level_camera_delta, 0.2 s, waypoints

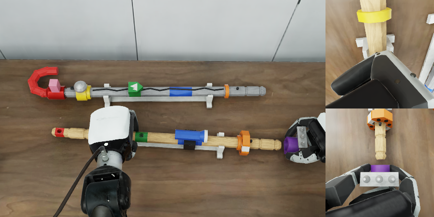R 285 805 322, -46 89 2, 8 2 100, 35, tips -5 128 181, -7 181 177, -16 123 109, -30 128 112, -51 130 118. L -61 811 345, 34 94 10, 12 -15 98, 22, tips 46 141 167, 43 180 163, 39 129 100, 54 130 101, 76 130 103. Camera 844, 0 89 46, 100 0 0

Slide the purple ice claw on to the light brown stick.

R498499502499499500465t500500500m500500500 L500500500500500500478t500500500i500500500
